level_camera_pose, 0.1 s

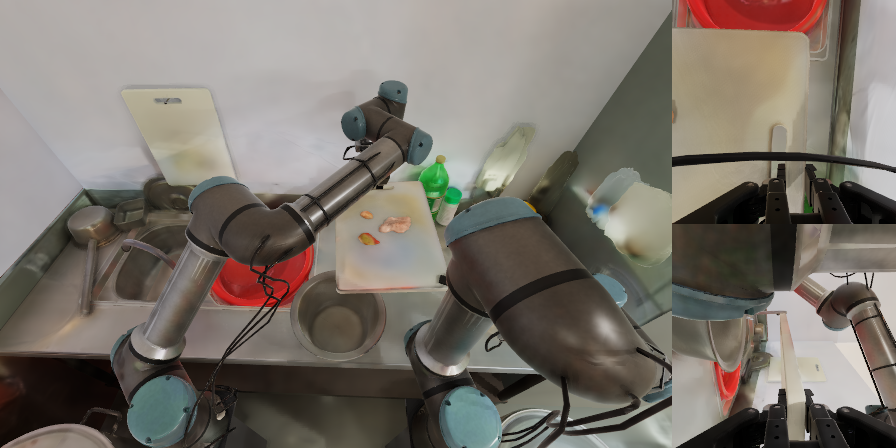R 273 668 394, -93 0 37, 0 -100 0, 18. L 145 660 758, 0 100 0, -5 0 100, 21. Camera 928, 0 75 66, 100 -1 0
R568667348407500537500400500018 L536665440500600500495500600021

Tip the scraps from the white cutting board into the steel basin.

R564667352408500538500400500000 L533666443501600500496500600000
